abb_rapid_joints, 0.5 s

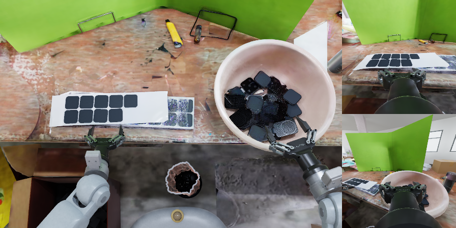R joints -98 59 71 134 43 -32 -21, 417 -328 225, 92 25 -30, 26 -97 0, 101. L joints 65 -38 -1 -117 -58 15 -39, 496 246 16, 86 -3 -51, -4 -100 0, 101. Camera 186 21 1054, 31 -2 -95, -6 -100 0
T_ROB_R: MoveAbsJ [-98.5,58.8,71.0,133.8,43.1,-32.0,-21.3], vmax, fine, tool0;
T_ROB_R: g_MoveTo 101.0;
T_ROB_L: MoveAbsJ [65.4,-37.9,-1.2,-117.5,-57.7,14.8,-38.7], vmax, fine, tool0;
T_ROB_L: g_MoveTo 101.0;

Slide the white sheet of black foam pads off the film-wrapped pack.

T_ROB_L: MoveAbsJ [66.0,-38.1,-0.9,-117.0,-56.7,13.5,-38.5], vmax, fine, tool0;
